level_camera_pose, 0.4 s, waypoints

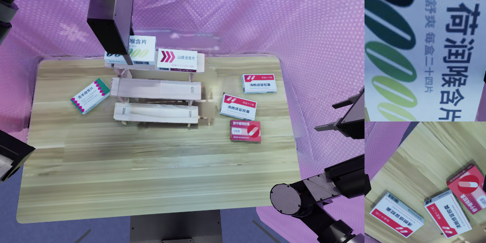R 419 393 104, 2 100 1, -70 2 -72, 82. L -125 382 290, -1 100 0, 2 0 100, 75. Camera 595, 4 98 22, 100 -5 0
R605598276502600501430502428082 L469596323499600500502500600075

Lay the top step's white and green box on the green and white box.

L469594322500600500502500600074
